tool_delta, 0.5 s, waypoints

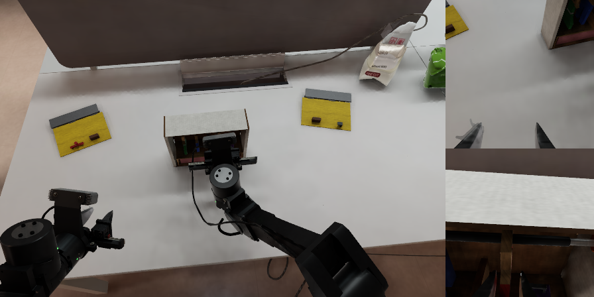R -11 650 403, -11 18 98, 99 0 11, 18. L -258 577 182, 12 61 78, 99 0 -15, 40. Camera 748, 0 86 51, 100 0 0

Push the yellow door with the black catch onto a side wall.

R498498463500501501499 L500500500500500500501
